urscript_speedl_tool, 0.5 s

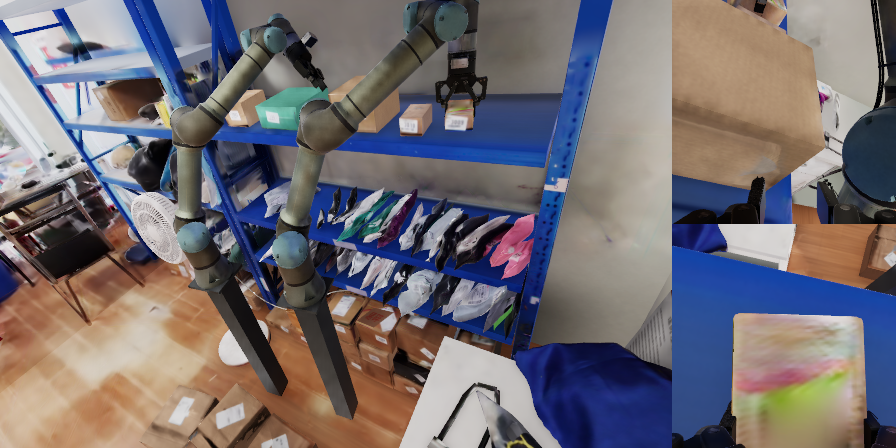R 298 418 1024, -6 98 -16, -94 0 34, 72. L -121 317 1265, 41 61 -67, -46 -50 -73, 37. Camera 470, -11 59 80, 98 19 0

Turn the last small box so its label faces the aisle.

speedl(in_tool([0.012, 0.004, 0.012, -0.06, 0.01, 0.33]), a=5) # right
rq_move(164) # right
speedl(in_tool([0.000, 0.000, 0.000, 0.00, 0.00, 0.00]), a=5) # left
rq_move(147) # left
